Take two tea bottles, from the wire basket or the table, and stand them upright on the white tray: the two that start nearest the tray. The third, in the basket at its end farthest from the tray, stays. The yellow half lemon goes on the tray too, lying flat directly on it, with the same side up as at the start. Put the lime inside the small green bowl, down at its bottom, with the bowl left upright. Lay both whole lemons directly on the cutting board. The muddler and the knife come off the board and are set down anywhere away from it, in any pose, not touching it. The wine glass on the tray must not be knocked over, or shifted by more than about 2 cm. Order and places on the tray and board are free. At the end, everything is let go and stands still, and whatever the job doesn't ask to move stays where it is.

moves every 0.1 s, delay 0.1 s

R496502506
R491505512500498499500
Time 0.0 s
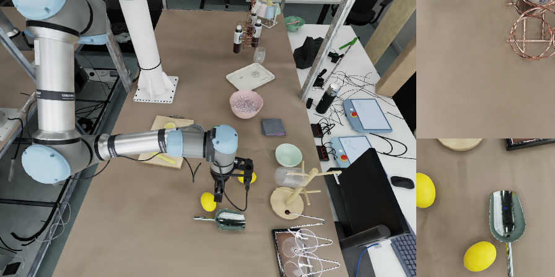C554 R508696330498600493484493401087 L540707732494600504504504400088

R478511530501495498500
R467517546501493497500
R454524564502490496500
R445528577502489496500
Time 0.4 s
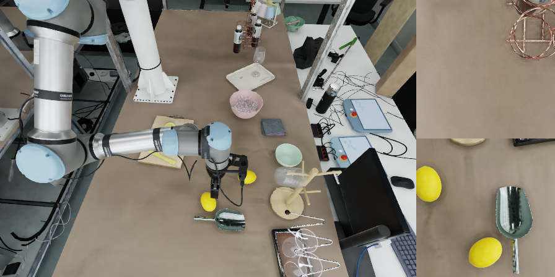C554 R503700338500600493488493401087 L540707732494600504504504400088

R439531586503487496500
R435532590503487495500
R434532592503486495500
R433532593503486495500
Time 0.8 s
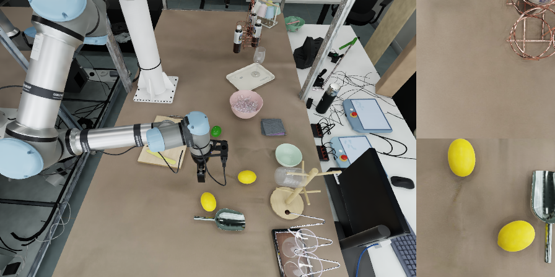C554 R491707355503600495497495400087 L540707732494600504504504400088

R432532593503486495500
R432531594503487495500
R432531594504487495500
R432531594504487495500
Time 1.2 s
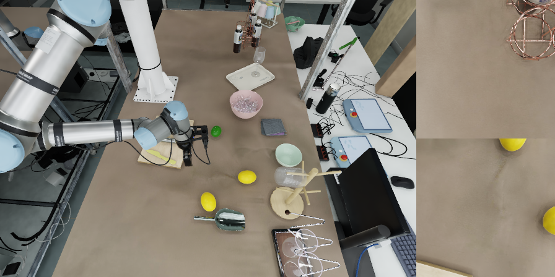C554 R473716381508600497510496401087 L540707732494600504504504400088

R432531594504487495500
R432531594504487495500
R432532595504487495500
R431532595504486495500
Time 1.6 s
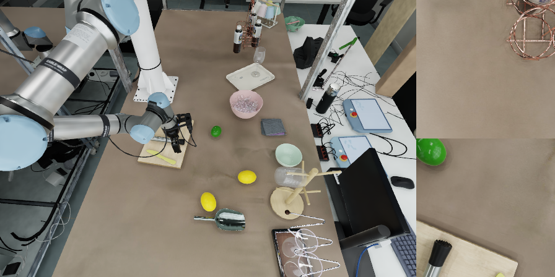C554 R458725403513599500521498402087 L540707732494600504504504400088

R431532595504486495500
R430532595504486495500
R433531590504487495500
R436529587504488495500
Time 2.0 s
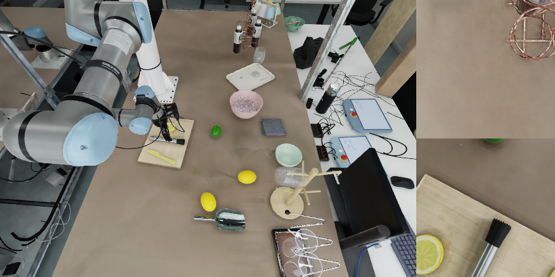C554 R443733426517598504532499405087 L540707732494600504504504400088

R447524571503490496500
R458518556503492497500
R472511537502495498500
R483506522501497499500
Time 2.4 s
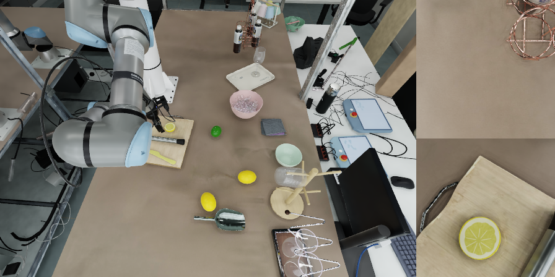C554 R431738443519598508540500408087 L540707732494600504504504400088

R491504512
R495502506
R498501503
R499501501
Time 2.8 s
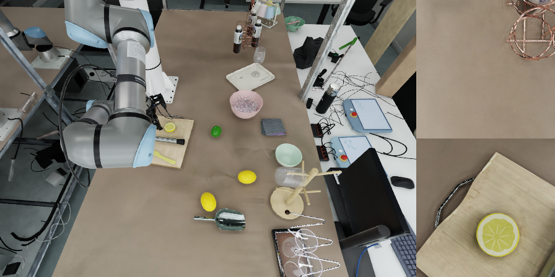C554 R429739445520598509541500409087 L540707732494600504504504400088

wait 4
R508501502
R516502505
R530510510
R542518514
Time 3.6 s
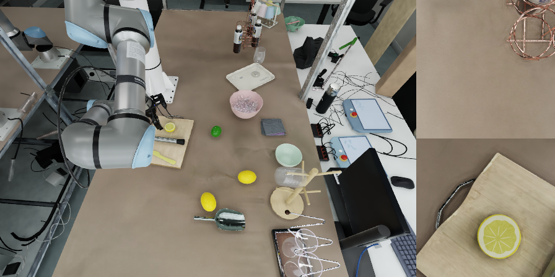C554 R431740446520598509541500409087 L540707732494600504504504400088

R539528514
R533536512
R523535509
R516532507
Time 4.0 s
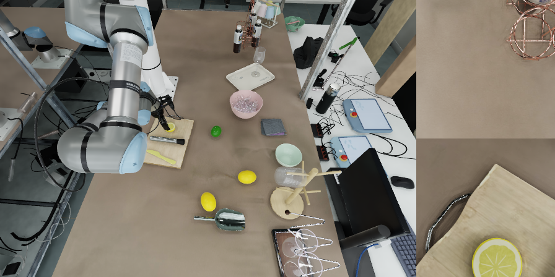C554 R440747449520598509541500409087 L540707732494600504504504400088

R510523504
R506514503
R504508501501500500460
R502503501501500500460
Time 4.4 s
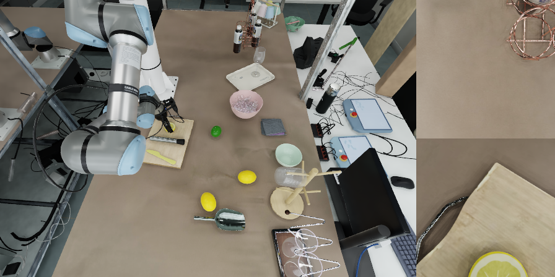C554 R442752450520598509541500409087 L540707732494600504504504400088

R502501500501500500460
hold
R501500500500500500469
R500500500500500500479
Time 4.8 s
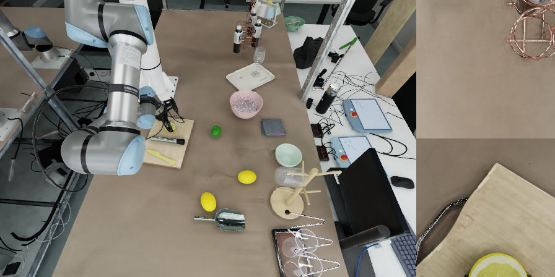C554 R442752450520598510541501409060 L540707732494600504504504400088

R500500499499500500481
R500500499499500500481
R500493499499500500460
R500485499499500500460
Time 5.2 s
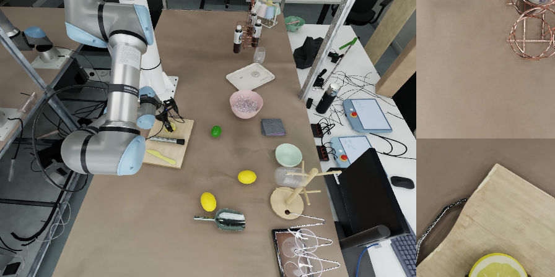C554 R442752450520598510541501409060 L540707732494600504504504400088

R502466501499500500460
R504448503
R515447513
R525450523
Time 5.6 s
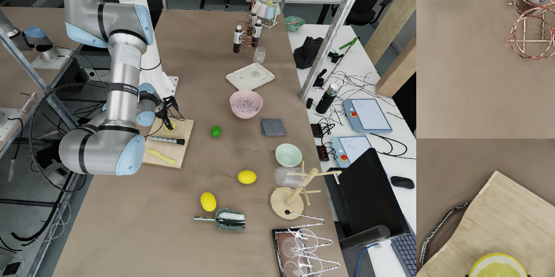C554 R443744451520598509541500409060 L540707732494600504504504400088

R544465540
R560478555
R572488567
R581494573
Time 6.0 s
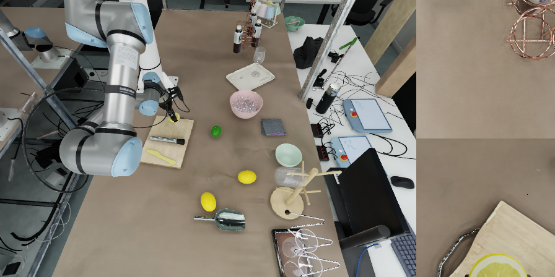C554 R454737461520598509541500409060 L540707732494600504504504400088

R585499576
R587500578
R588500579
R589500580
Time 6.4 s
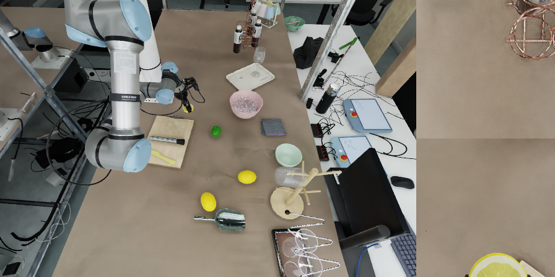C554 R475737478520598509541500409060 L540707732494600504504504400088

R589500580
R589501580
R589501580
R588501579
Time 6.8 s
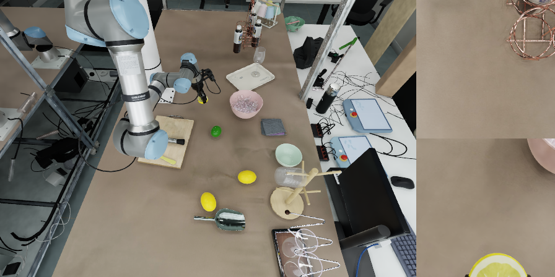C554 R496738497520598509541500409060 L540707732494600504504504400088

R588501579
R588501579
R588501579
R588501580
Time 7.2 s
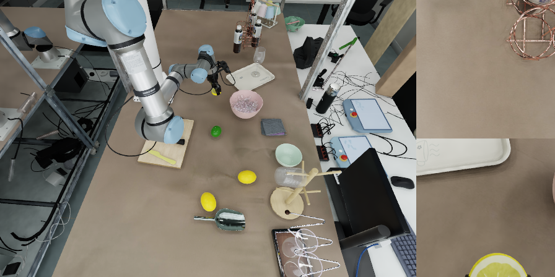C554 R518739515520598509541500409060 L540707732494600504504504400088

R588501580
R588501580
R584502577
R581503574
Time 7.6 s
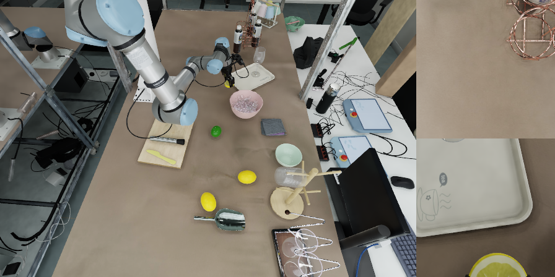C554 R540740534520598509541500409059 L540707732494600504504504400088

R567515561
R553527549
R535537532
R521544520
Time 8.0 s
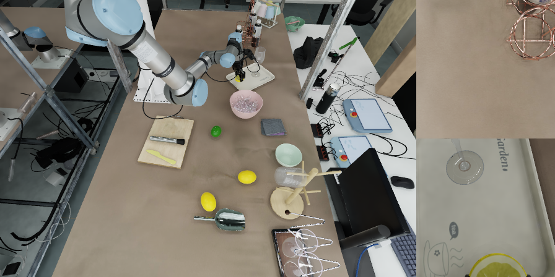C554 R555744548519598509541500409059 L540707732494600504504504400088

R511539510
R504534506
R499524504
R499515503
